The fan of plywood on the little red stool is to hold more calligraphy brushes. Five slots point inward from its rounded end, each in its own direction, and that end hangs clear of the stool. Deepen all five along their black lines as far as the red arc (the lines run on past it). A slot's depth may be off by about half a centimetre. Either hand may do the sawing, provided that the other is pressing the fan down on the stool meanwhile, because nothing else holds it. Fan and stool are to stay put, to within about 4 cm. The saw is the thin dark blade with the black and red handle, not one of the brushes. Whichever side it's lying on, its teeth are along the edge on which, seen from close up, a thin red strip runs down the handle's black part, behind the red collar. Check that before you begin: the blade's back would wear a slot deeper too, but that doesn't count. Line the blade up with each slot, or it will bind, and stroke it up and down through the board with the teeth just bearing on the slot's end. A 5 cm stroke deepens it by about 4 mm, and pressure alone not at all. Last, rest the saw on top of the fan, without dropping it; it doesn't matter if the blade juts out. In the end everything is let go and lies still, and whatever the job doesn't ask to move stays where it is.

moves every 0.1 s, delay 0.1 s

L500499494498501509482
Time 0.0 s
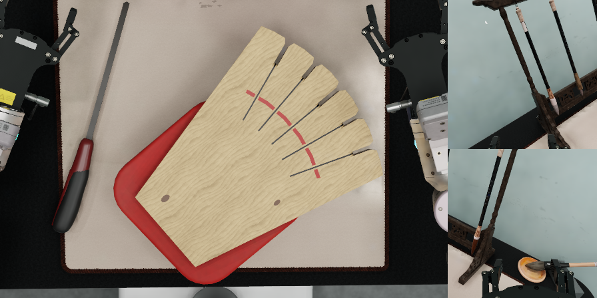C595 R558671281474504597590465525072e595659140 L449682285537505593587532463072e400657148

L500498488496501518482
L500495479495504528488
L501495473493507534500
L500495470493510536500
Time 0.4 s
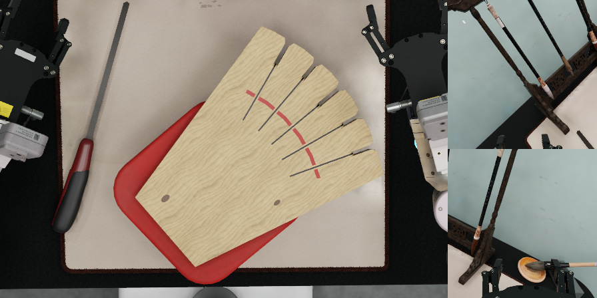C595 R558671281474504597590465525072e595659140 L448682277536526590568559456055e392651147

L501494470493512536500
L500494470493515536500
L500494470493517535500
L498496470493518534500
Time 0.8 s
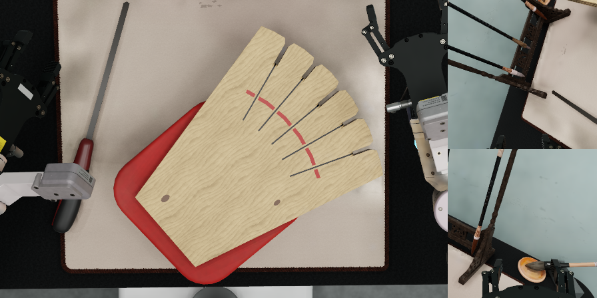C595 R558671281474504597590465525072e595659140 L447682264532552579520578440055e380637148

L499496469493520532500
L499496468493522531500
L499496468493524530500
L499496468492526528500
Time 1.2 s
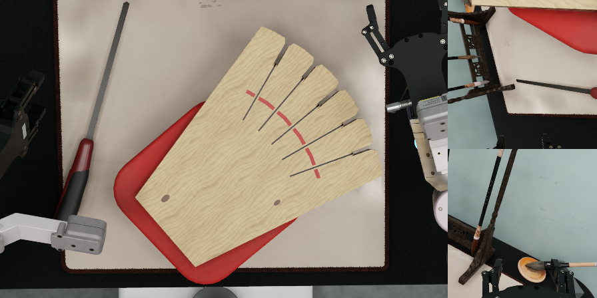C595 R558671281474504597590465525072e595659140 L446682250526573563465568436055e375625152

L499496468492527526500
L498496469492528524500
L498497468492529523500
L498499469493531521500
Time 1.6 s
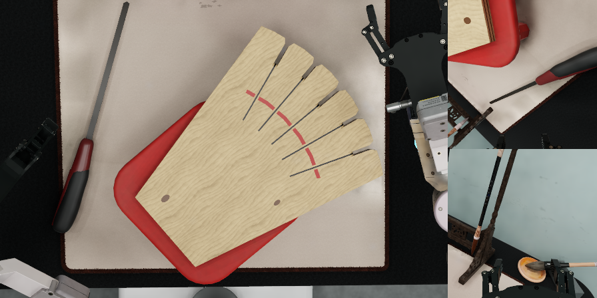C595 R558671281474504597590465525072e595659140 L445682236519588544421540454055e373619154

L499502470492532520500
L497506470492533518500
L499507471492534516500
L498514468491534514500
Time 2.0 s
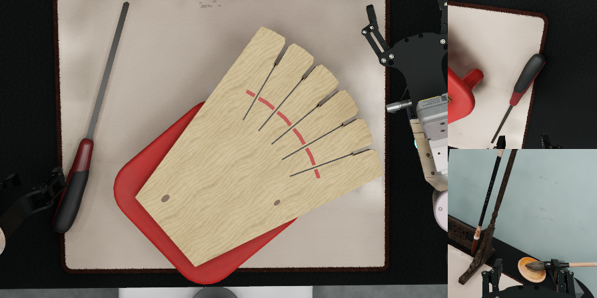C595 R558671281474504597590465525072e595659140 L444684223511596526401512496055e373617156

L500519466490534512500e501495508
L499526470491526509500e501496507
L498529478493517506500
L499526485495509503500
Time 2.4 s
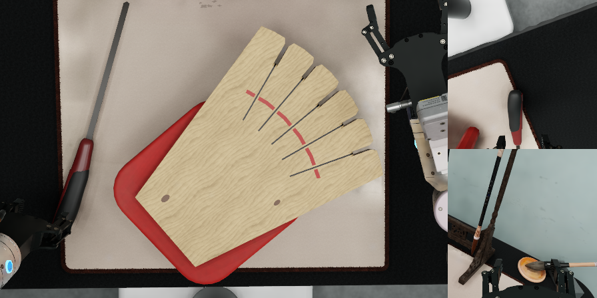C595 R558671281474504597590465525072e595659140 L443693212505599512406500533055e374617158

L500521490497504501500
L500511495
L500505497
L501501499
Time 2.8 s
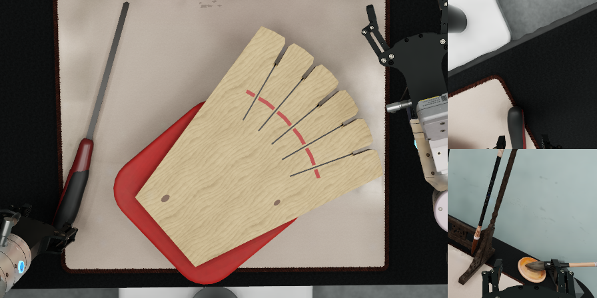C595 R558671281474504597590465525072e595659140 L443698210504599510407500537055e374619158

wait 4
L502506497
L504511494
L506518491
L507522490499501500500
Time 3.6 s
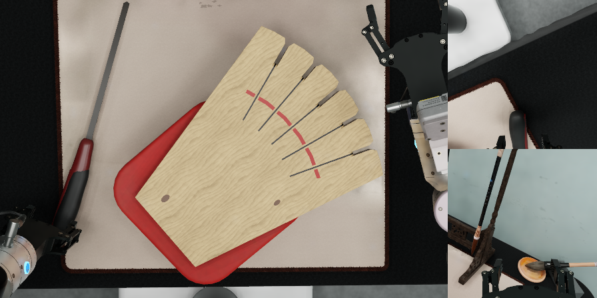C595 R558671281474504597590465525072e595659140 L444701208504599510407500537055e375620159

R498495497501498493482 L505520492
R496490495503496485482 L503516496
R493483491505494477488 L501511499e501499504
R491479489506492471500 L501508499e500498504
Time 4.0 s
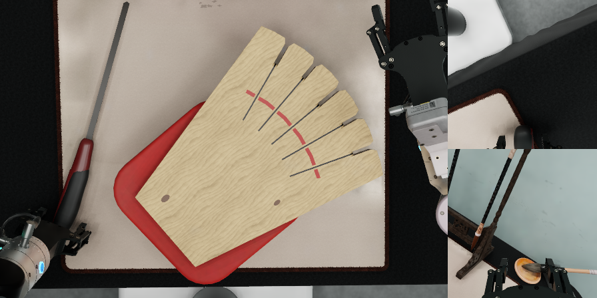C595 R557668279471506595580447528055e600655139 L446709205504600509407500537055e376623159

R489477488507490469500 L499503502501500500460
R489476488508490469500 L500501502501500500460
R488477488509489470500 L500500500500500500460
R488477487509489470500 L500500500500500500471
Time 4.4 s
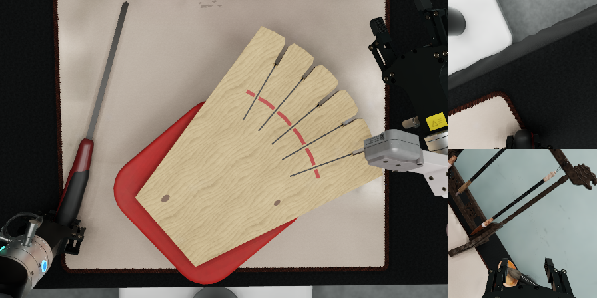C595 R552660274462513591544416531055e609646140 L445710206504599510407500538030e376622160

R488478488510489471500 L500500500500500500471
R487477488511488471500 L500500500500500500471
R487478488511487471500 L499492499
R487477487512487472500 L499484499
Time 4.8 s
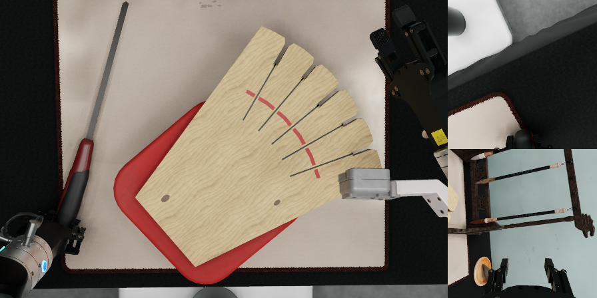C595 R547653270455519587505403524055e615637141 L445710206504599509407500538030e376622160

R486478487513486473500 L500464501499499499490
R485478487513486473500 L502449502499499498490
R486478488514486474500 L507436506497498494490
R485478488514485474500 L511430505493496490490e494468505
